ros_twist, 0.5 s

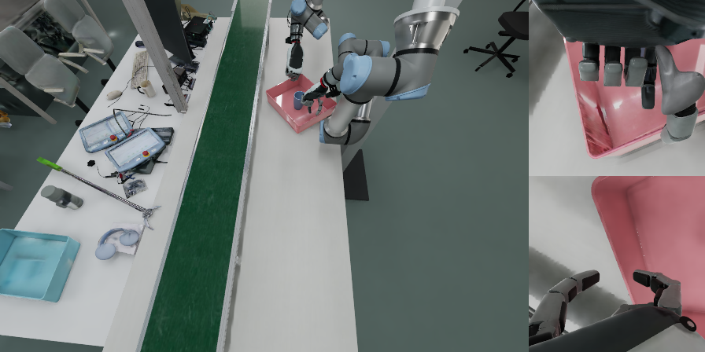R 339 -210 130, 32 -30 -90, -27 88 -39, 41, tips 18 109 194, 20 165 190, 5 133 125, -17 130 124, -39 129 119. L 204 107 132, -10 55 -83, 60 -64 -49, 42, tips -28 101 198, -27 159 195, -13 128 130, 9 128 128, 30 129 121. Camera 438 1043 1105, 3 -45 -89, -100 -6 0

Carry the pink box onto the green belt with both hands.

right_twist: {linear: {x: -0.134, y: 0.009, z: -0.001}, angular: {x: 0.02, y: -0.06, z: -0.91}}
right_gripper: {position: 0.049}
right_thumb: {thumb_x: 0.000, thumb_y: 0.000, thumb_z: 0.000}
right_index: {index_x: 0.000, index_y: 0.000, index_z: 0.000}
right_middle: {middle_x: 0.000, middle_y: 0.000, middle_z: 0.000}
right_ring: {ring_x: 0.000, ring_y: 0.000, ring_z: 0.000}
right_little: {little_x: 0.000, little_y: 0.000, little_z: 0.000}
left_twist: {linear: {x: 0.136, y: -0.011, z: -0.002}, angular: {x: -0.08, y: -0.19, z: -1.04}}
left_gripper: {position: 0.050}
left_thumb: {thumb_x: 0.000, thumb_y: 0.000, thumb_z: 0.000}
left_index: {index_x: 0.000, index_y: 0.000, index_z: 0.000}
left_middle: {middle_x: 0.000, middle_y: 0.000, middle_z: 0.000}
left_ring: {ring_x: 0.000, ring_y: 0.000, ring_z: 0.000}
left_little: {little_x: 0.000, little_y: 0.000, little_z: 0.000}
